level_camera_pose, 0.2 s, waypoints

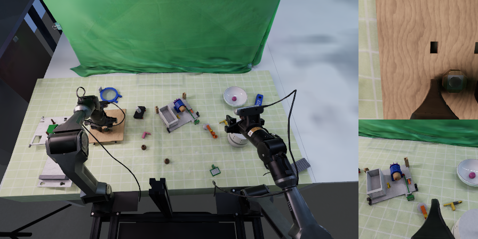R 216 676 393, -24 55 80, 97 6 25, 49. L -351 891 450, 0 100 -3, 100 0 9, 44. Camera 934, 0 87 49, 100 0 0
R554669348476555580597506525049 L412723363500600497600500509044

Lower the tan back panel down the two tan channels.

R554669348476555580597506525047 L412724363500600499600500509043
